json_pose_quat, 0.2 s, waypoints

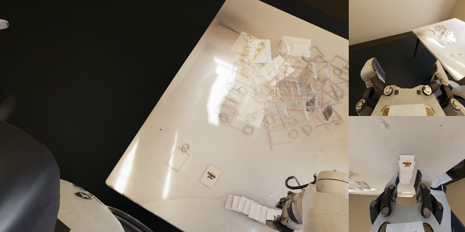R 369 -320 44, -6 16 -99, -96 -29 1, 40. L 354 458 309, 90 -34 -28, -35 -94 2, 126. Camera 115 -188 962, 33 23 -92, 57 -82 0
{"right": {"position": [0.369, -0.320, 0.044], "rotation": [0.045, -0.800, 0.594, 0.070], "gripper": 0.040}, "left": {"position": [0.354, 0.458, 0.309], "rotation": [0.115, 0.788, -0.135, 0.590], "gripper": 0.126}}

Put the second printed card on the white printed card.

{"right": {"position": [0.368, -0.319, 0.028], "gripper": 0.041}}
